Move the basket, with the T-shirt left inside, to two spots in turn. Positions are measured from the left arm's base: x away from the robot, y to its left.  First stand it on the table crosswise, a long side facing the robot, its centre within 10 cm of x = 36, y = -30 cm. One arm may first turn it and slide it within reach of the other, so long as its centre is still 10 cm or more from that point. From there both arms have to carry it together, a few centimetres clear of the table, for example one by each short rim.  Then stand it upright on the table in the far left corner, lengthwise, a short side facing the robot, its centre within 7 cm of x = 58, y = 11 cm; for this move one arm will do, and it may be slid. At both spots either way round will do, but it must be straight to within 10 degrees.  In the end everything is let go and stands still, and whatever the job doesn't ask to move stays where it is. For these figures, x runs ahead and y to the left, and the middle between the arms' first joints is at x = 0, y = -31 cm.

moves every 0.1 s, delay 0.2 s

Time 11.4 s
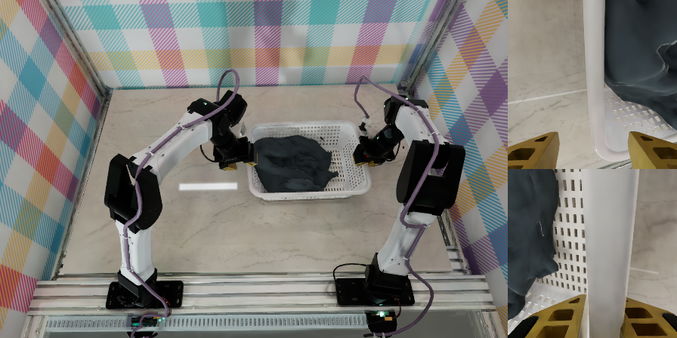C559 R579720384467594497594533505012 L494706374534594499594466501046

L507511495501499500500
L513523490501497500500
L515533490
L514533496502497499500
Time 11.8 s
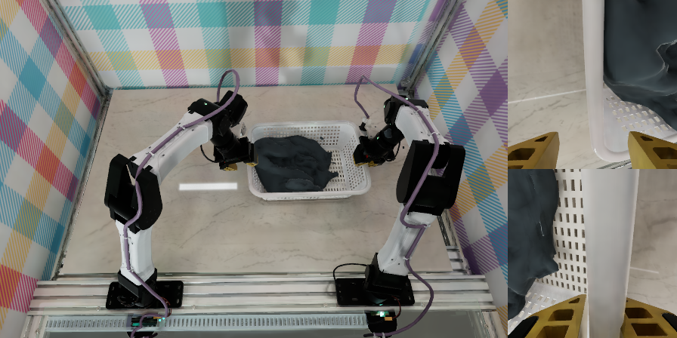C559 R579720383467594497594533504012 L494708374534594498594466502046

L512527507505497498500
L510527511505497498500
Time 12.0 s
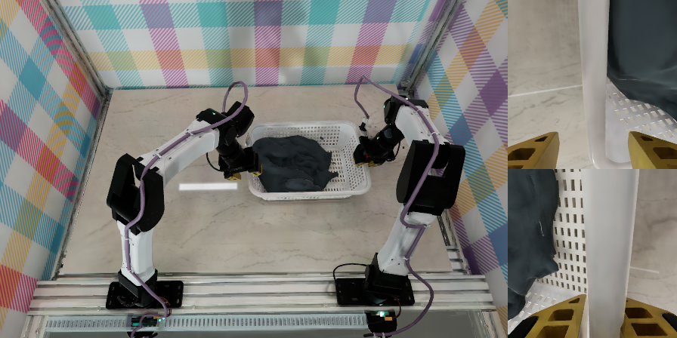C559 R579720383467594497594533504012 L497714369532594495595468503046

L509527509504498499500
L507526506503499500500
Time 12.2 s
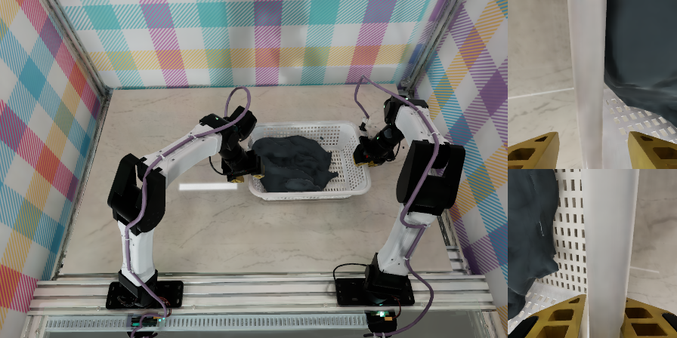C559 R579720383467594497594533504012 L499717370534594497594466504046

L504519505
L502513505503500501500
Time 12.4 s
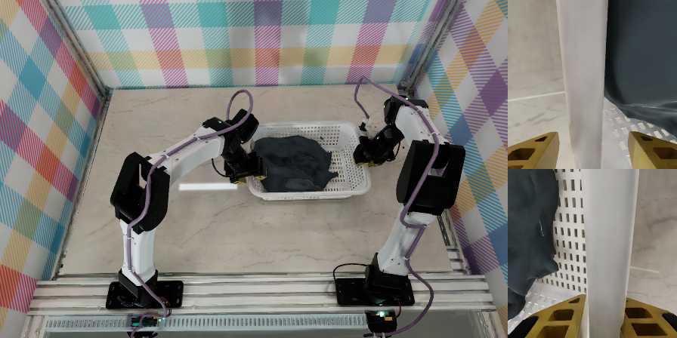C559 R579720383467594497594533504012 L500720371534594497594466504046

L500509504503499501492
L498508503502499501492
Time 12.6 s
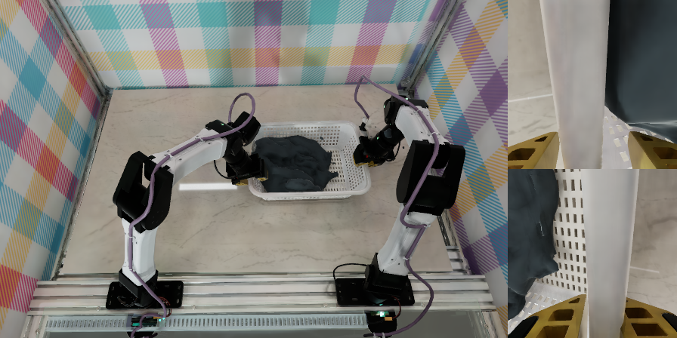C559 R579720383467594497594533504012 L501722371535594498594465504046

L497507502502500501460
L497506502502500502462
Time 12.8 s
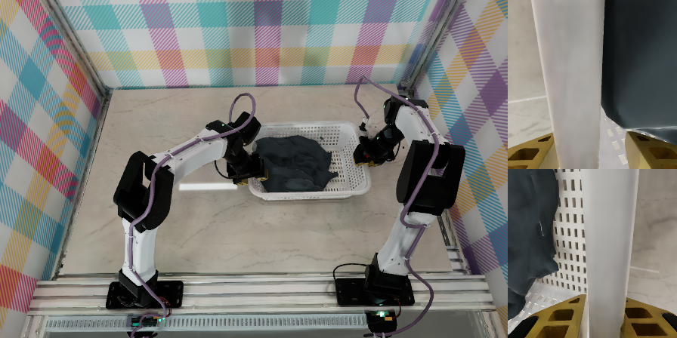C559 R579720383467594497594533504012 L501722371535594498594465504040

L497505502502500501484
L498503502501499501490
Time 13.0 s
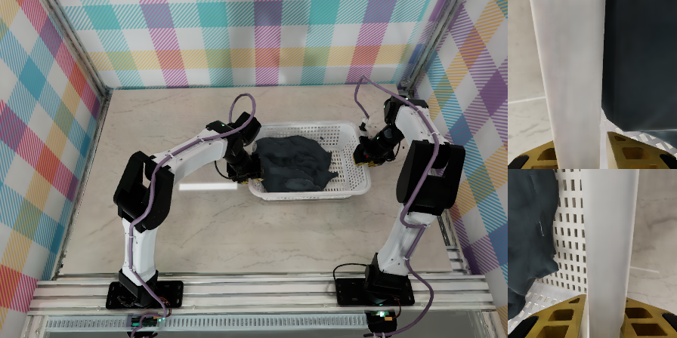C559 R580720383467594497594533504012 L501723371535594498594465503014

L498502502501499501490
L498501502501498501490
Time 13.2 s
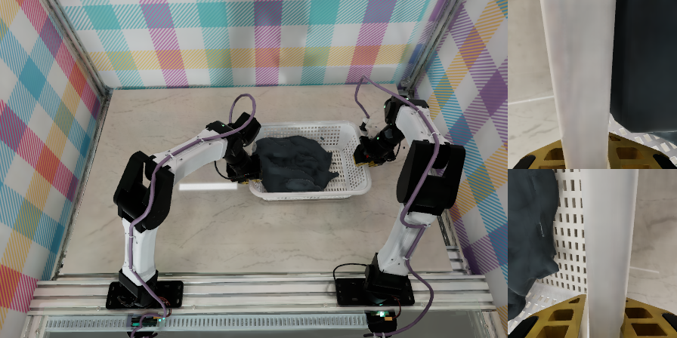C559 R580720383467594497594533504012 L501723371534594498594466503011

R499493501 L498492502
R499486501 L498483502
R499475501 L498472502
R499464502 L499462504
R500462504 L499461504503498500490
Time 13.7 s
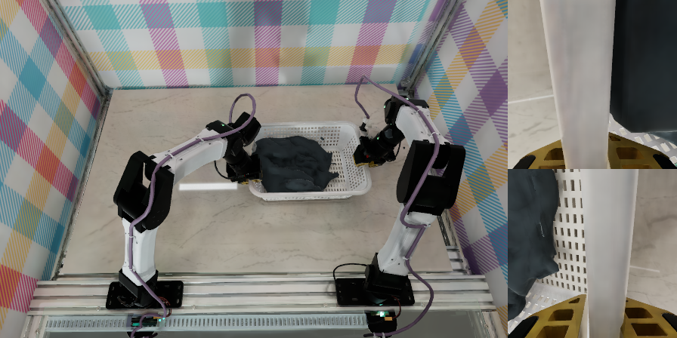C559 R580720383466594496594534503012 L501722371534594497594466503011

R499465503 L499464503503498500490
R498475501 L498474502503498500490
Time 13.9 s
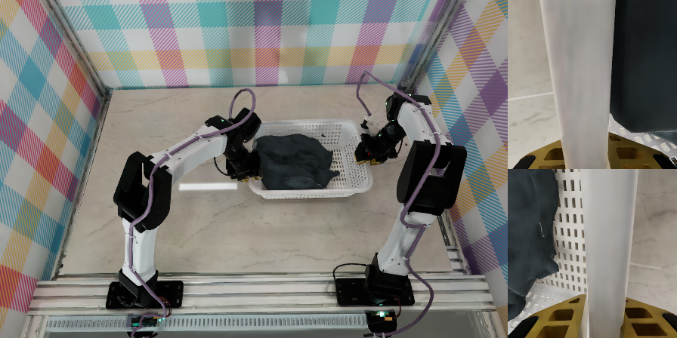C559 R580716383466594495594534503012 L501718371534594497594466503011

R498481501 L498480501503498500490
R498485501 L498485501503498500490
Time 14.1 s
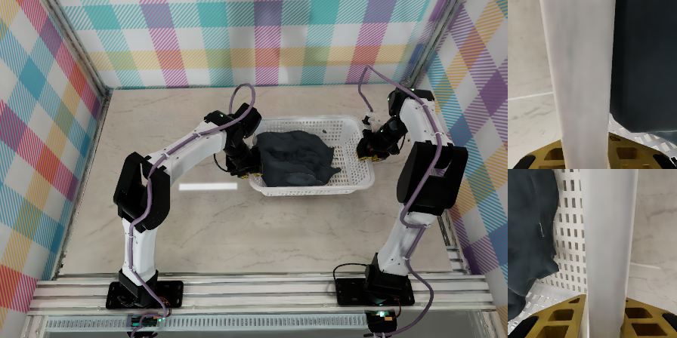C559 R580713383466594495594534503012 L501714371534594497594466503011

R498486502 L498485502503498499490
R498486502 L499485503504498499490
